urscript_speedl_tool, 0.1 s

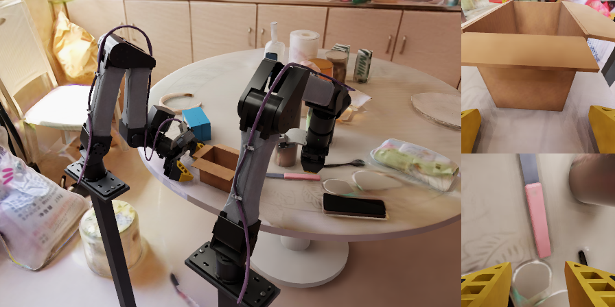R 220 657 895, -3 97 23, 25 -21 95, 44. L -94 706 940, 84 29 -46, -47 -4 -88, 92. Camera 730, 0 57 82, 100 0 0

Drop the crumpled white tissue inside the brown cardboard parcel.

speedl(in_tool([0.000, 0.000, 0.000, 0.00, 0.00, 0.00]), a=5) # right
rq_move(138) # right
speedl(in_tool([0.092, -0.025, -0.113, 0.03, -0.60, 0.13]), a=5) # left
rq_move(0) # left
